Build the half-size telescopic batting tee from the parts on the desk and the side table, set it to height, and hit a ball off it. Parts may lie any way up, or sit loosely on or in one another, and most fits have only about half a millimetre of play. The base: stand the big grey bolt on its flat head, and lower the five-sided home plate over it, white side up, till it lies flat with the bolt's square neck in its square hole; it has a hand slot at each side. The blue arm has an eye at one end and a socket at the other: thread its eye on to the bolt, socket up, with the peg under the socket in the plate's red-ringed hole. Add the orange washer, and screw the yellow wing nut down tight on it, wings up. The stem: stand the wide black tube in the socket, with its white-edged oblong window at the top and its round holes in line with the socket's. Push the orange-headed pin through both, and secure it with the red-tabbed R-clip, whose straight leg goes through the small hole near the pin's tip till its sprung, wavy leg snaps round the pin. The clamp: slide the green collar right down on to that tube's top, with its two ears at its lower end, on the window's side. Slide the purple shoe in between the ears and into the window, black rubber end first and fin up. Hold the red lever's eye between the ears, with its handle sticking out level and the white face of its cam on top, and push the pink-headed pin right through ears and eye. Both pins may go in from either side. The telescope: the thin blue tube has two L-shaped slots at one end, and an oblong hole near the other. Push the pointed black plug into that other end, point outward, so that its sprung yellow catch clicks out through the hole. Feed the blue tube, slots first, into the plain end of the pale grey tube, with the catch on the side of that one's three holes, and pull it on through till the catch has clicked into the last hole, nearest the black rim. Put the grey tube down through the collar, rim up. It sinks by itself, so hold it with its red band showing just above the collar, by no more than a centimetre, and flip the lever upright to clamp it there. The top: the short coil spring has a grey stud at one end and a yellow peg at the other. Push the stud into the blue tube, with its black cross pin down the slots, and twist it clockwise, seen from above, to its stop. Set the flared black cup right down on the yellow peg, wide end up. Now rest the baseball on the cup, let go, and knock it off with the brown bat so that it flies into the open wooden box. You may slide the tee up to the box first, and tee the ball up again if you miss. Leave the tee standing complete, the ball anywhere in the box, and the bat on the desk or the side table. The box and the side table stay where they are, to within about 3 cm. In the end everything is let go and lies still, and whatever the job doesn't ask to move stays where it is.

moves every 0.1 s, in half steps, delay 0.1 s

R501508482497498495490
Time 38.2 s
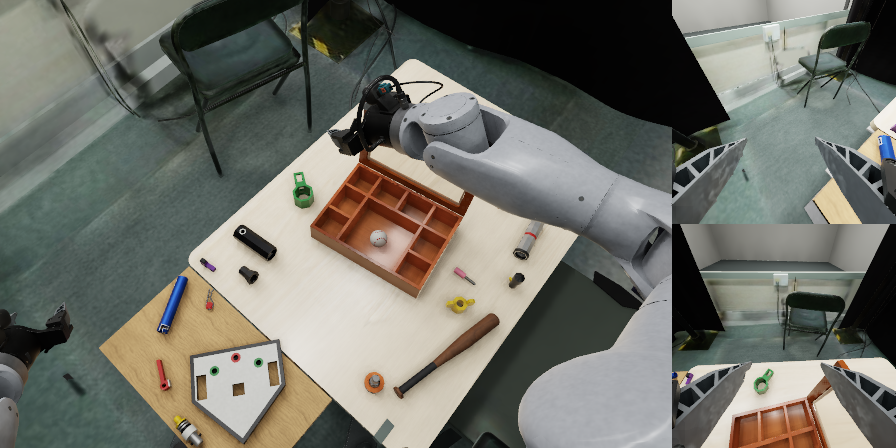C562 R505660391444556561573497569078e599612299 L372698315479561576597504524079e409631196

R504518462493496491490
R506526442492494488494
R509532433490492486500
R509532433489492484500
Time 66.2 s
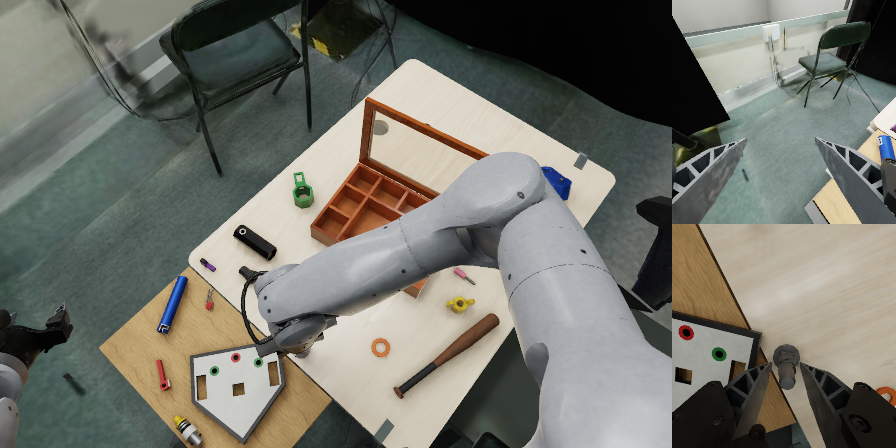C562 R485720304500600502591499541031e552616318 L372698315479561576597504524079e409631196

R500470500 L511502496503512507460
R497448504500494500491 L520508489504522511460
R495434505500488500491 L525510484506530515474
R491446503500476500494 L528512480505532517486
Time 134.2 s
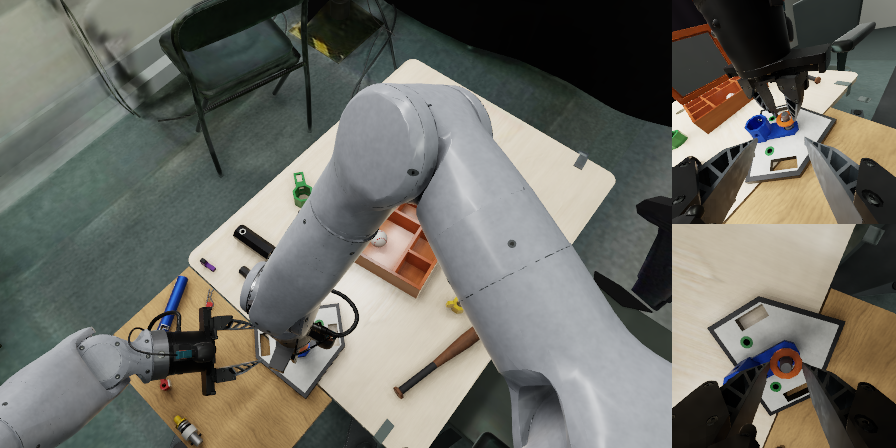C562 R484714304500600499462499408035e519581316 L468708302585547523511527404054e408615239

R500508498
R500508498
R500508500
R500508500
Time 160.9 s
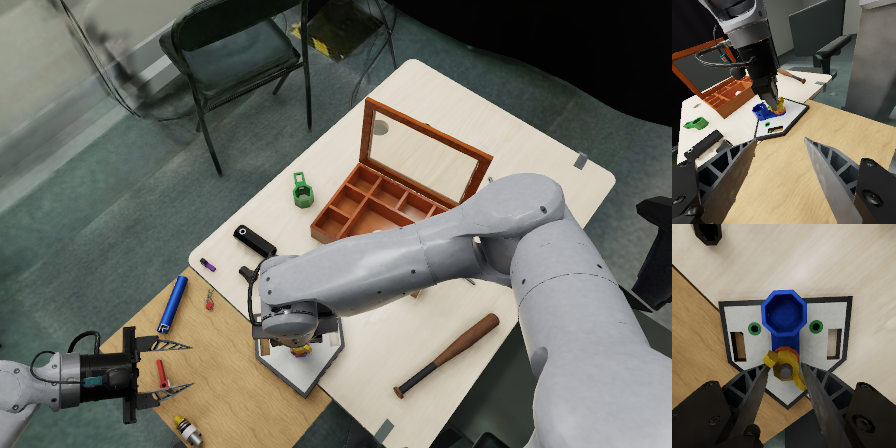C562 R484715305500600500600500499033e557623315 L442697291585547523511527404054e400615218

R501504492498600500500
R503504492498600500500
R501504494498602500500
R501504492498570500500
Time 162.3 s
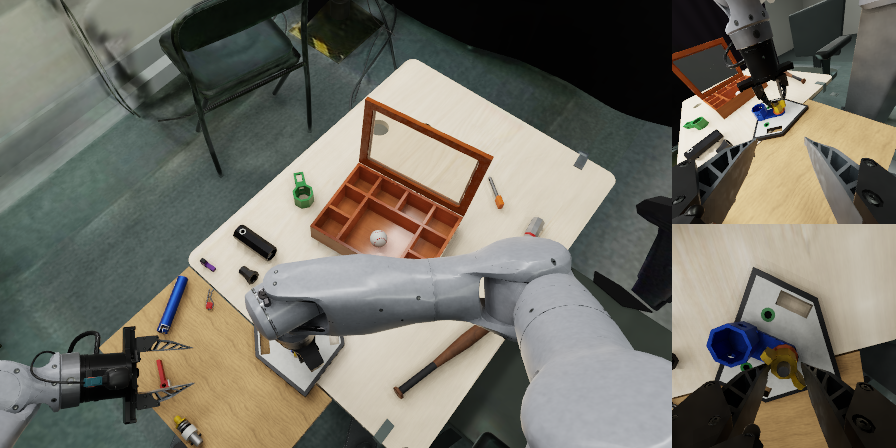C562 R485716304500600500552500415033e561637303 L442697291585547523511527404054e400615218

R498500502500472500500
R499486504500482500500
R503472507
R501464506
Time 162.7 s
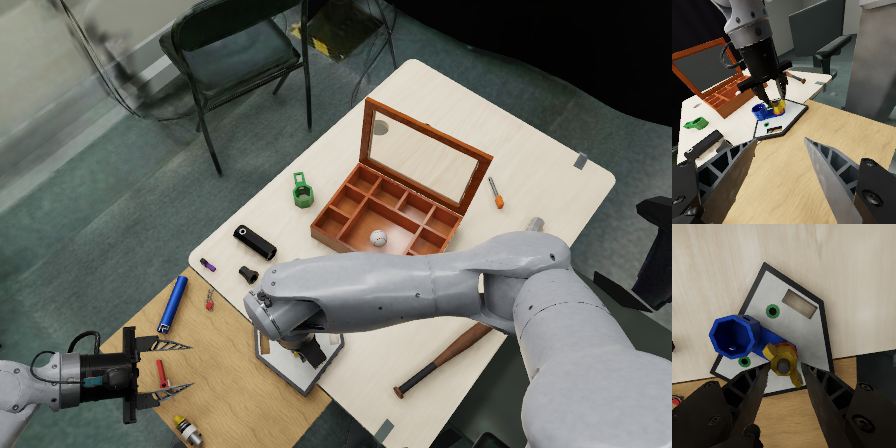C562 R484714304500600499562499421033e561636304 L442697291585547523511527404054e400615218

R499464504
R499478504502452500500
R499492504502406502500e494454537
R501498508502390500500e493448541
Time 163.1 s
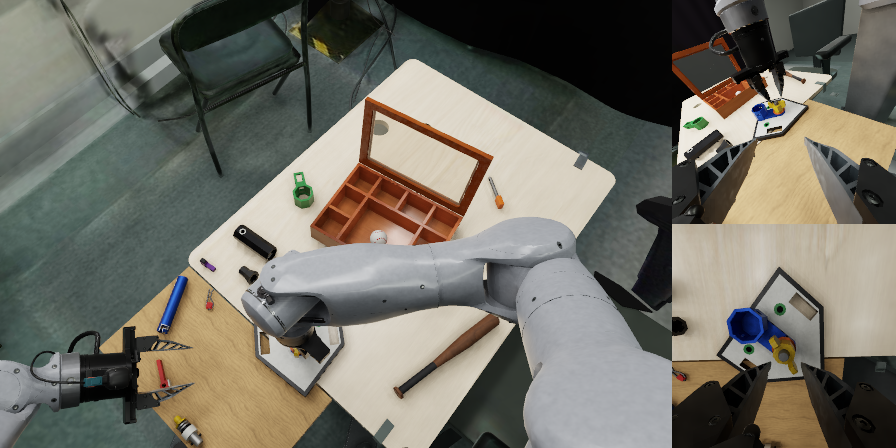C562 R484709303500600498579499438033e561632308 L442697291585547523511527404054e400615218

R502494514504390501500
R500496514504392503500
R502498511502392502500
R501496508502392500500
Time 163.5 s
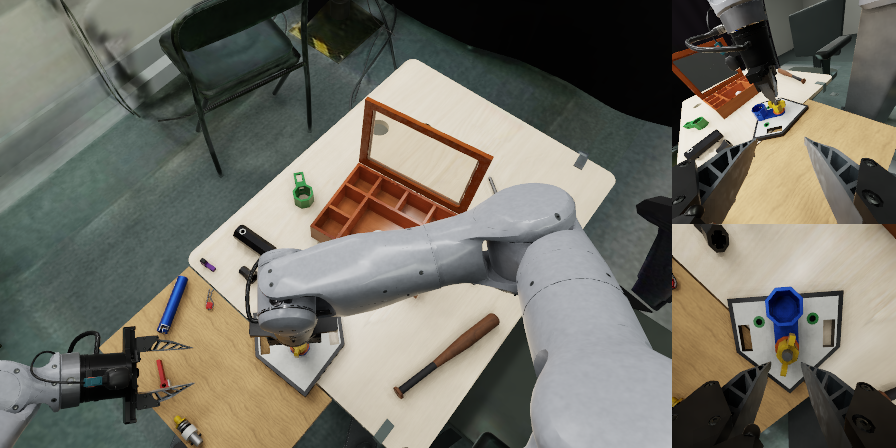C562 R484709304499600498599501516033e560624314 L442697291585547523511527404054e400615218

R501496508504392501500e484458524
R499496508504392501500e484462522
R501496508502390500500
R499496504500390500500
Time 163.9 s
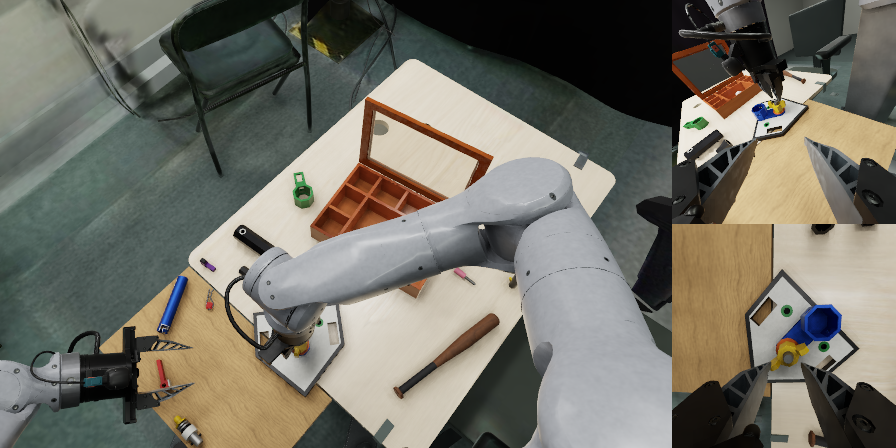C562 R484709304499600499556501583033e557616318 L442697291585547523511527404054e400615218

R503498505502392500500
R502498502500392500500e437400534
R504494511504378499500e409368531
R510494514507362497500e391358520
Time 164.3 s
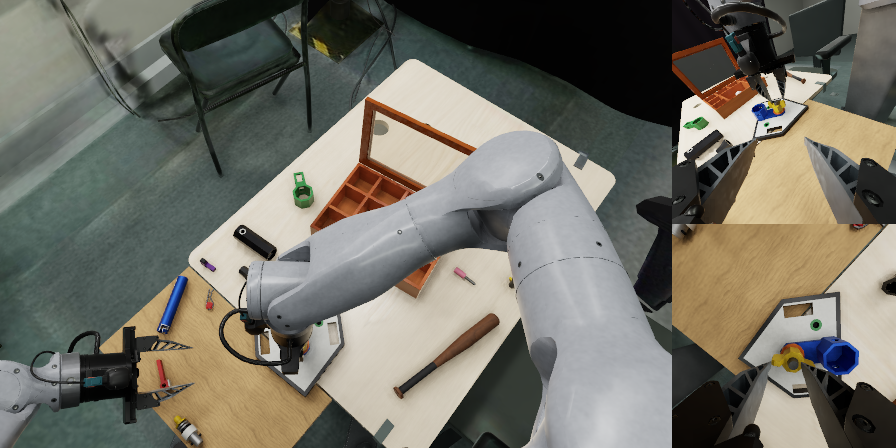C562 R483710303497600497492502600033e551607321 L442697291585547523511527404054e400615218

R517494517507348495500e384360504
R525502522508390491500e414408495
R526510525508446489500e448458493
R508516515505488495500
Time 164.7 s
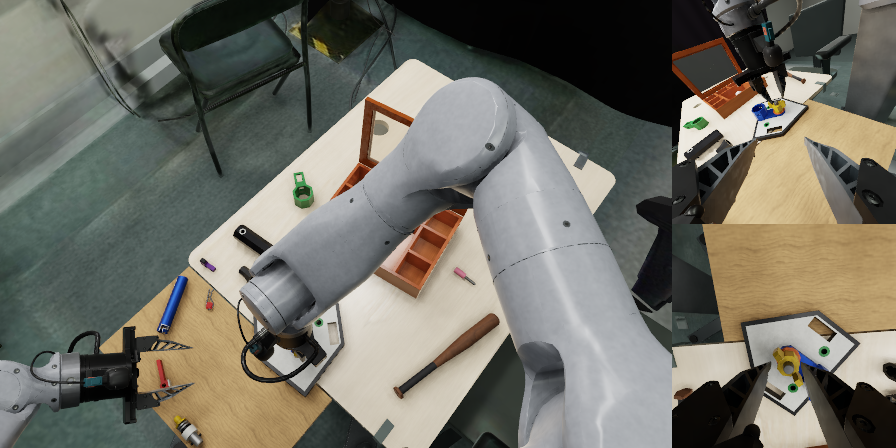C562 R484711303499600498430500571033e537591323 L442697291585547523511527404054e400615218

R499510504
R500510500
R500514500
R500518500
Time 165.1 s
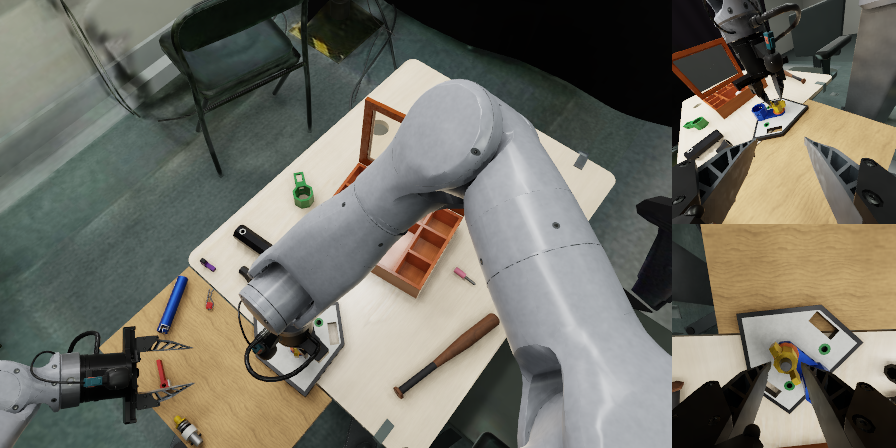C562 R484713305500600499428500569033e534590322 L442697291585547523511527404054e400615218

R502516500
R502512500
R502508500500532500500
R500504500500566500500
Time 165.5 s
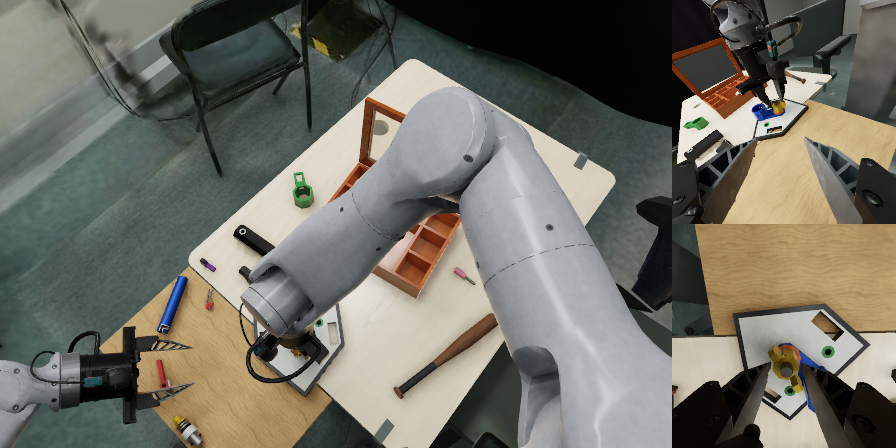C562 R484715305500600500431500572033e535594322 L442697291585547523511527404054e400615218

R502502498498578500500
R505504497498578500500
R507504495498578500500e548552494
R507506493496578499500e536540492
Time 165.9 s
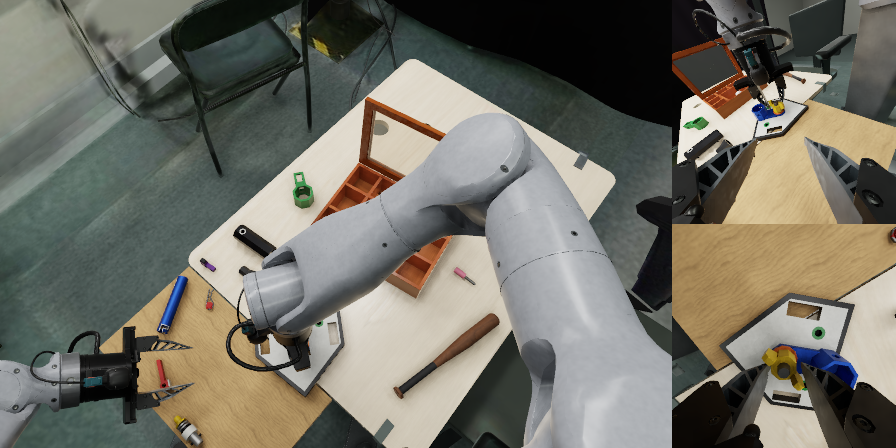C562 R484715305500600500478500598033e545604322 L442697291585547523511527404054e400615218

R502502498498556500500
R500502498500534500500
R500502500500516500500e496494501
Re493488503
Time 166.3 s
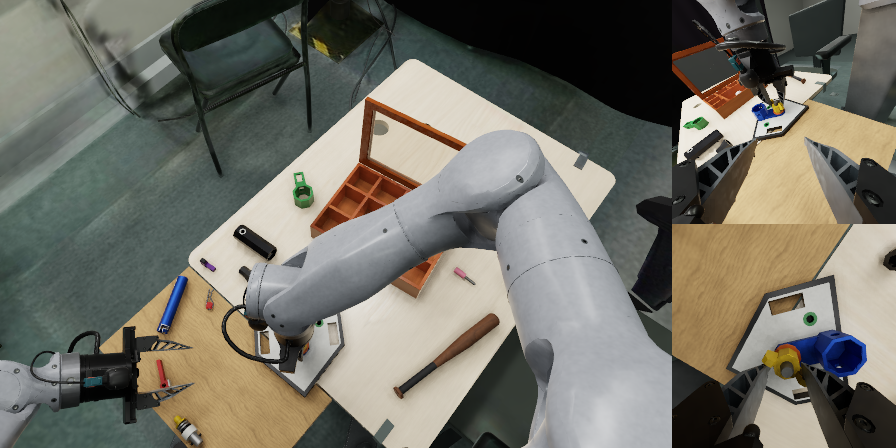C562 R484715305500600499514501599034e549609321 L442697291585547523511527404054e400615218

hold
hold
hold
R502500500500496500500
R502500500500492500500
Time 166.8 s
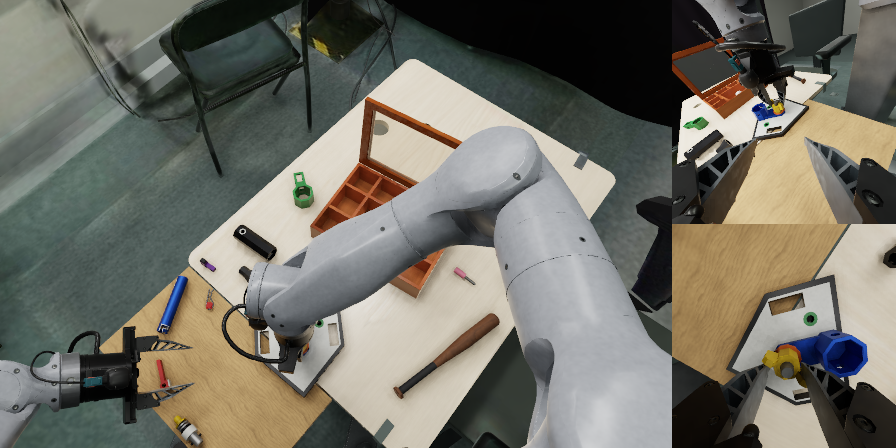C562 R484716304500600499514501599034e548608321 L442697291585547523511527404054e400615218

R502500500500506500500e485480506
R500498500500522500500e485480506
R500498502502514498500
hold
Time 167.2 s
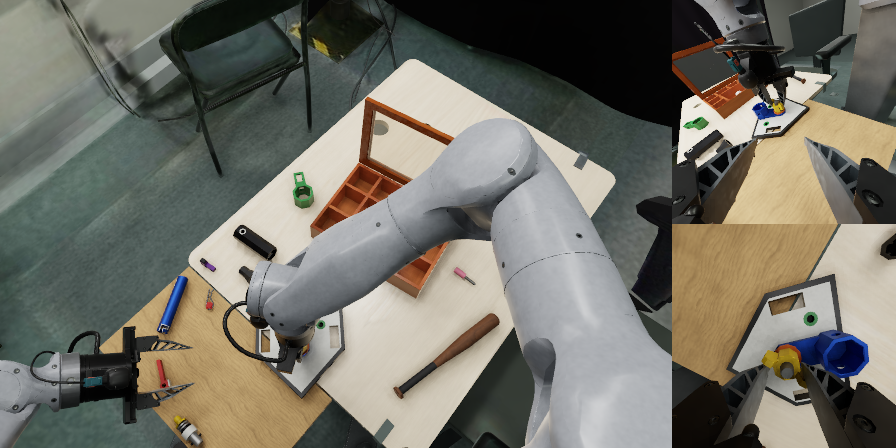C562 R484716304500600499521501598034e546605322 L442697291585547523511527404054e400615218

hold
hold
hold
R500498502500492500500
R500498502500486500500
